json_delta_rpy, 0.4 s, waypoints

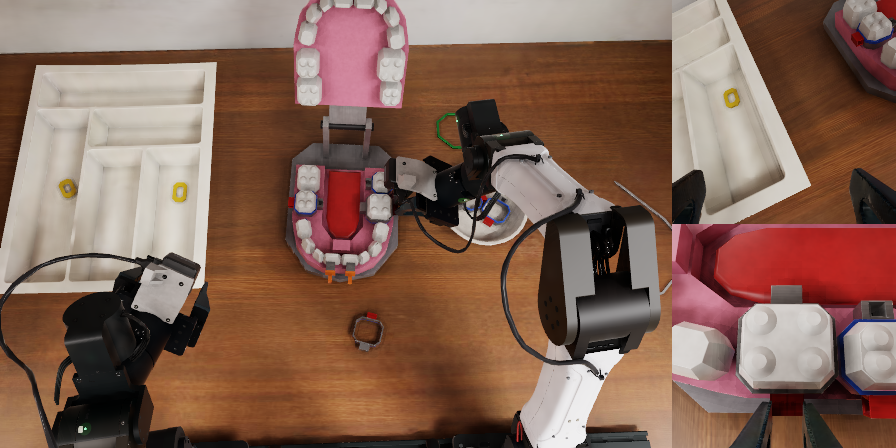R 389 -99 62, 4 62 -79, 100 -7 0, 16. L 242 234 172, 80 -17 -57, -36 -90 -24, 73. Camera 32 30 906, 36 -2 -93, -3 -100 1

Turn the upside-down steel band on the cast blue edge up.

{"right": {"position": {"x": 9.8, "y": 0.7, "z": 39.8}, "rotation": {"roll": 0.0, "pitch": -2.9, "yaw": -0.1}, "grip": 0.00}, "left": {"position": {"x": 0.1, "y": 0.0, "z": 0.2}, "rotation": {"roll": 0.0, "pitch": 0.1, "yaw": 0.1}, "grip": 0.79}}
